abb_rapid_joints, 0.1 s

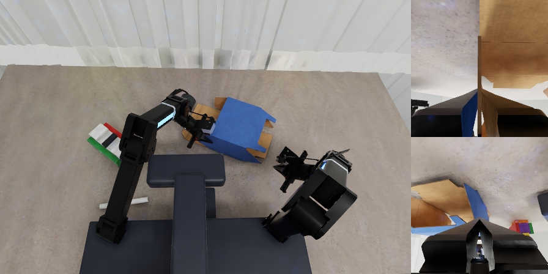R joints -46 86 44 -56 -45 -100, 224 -306 133, 44 55 -71, -78 63 1, 0. L joints -27 145 112 -57 52 89, 374 -72 69, -33 -71 -62, 91 -41 -2, 2. Camera -97 -32 945, 49 -2 -87, -2 -100 1
T_ROB_R: MoveAbsJ [-46.5,86.4,44.2,-56.3,-44.7,-100.1], vmax, fine, tool0;
T_ROB_R: g_MoveTo 0.0;
T_ROB_L: MoveAbsJ [-26.6,145.4,112.2,-57.2,51.5,89.4], vmax, fine, tool0;
T_ROB_L: g_MoveTo 2.5;

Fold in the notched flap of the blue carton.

T_ROB_L: MoveAbsJ [-26.6,145.3,112.1,-57.1,49.8,89.5], vmax, fine, tool0;
T_ROB_L: g_MoveTo 0.5;
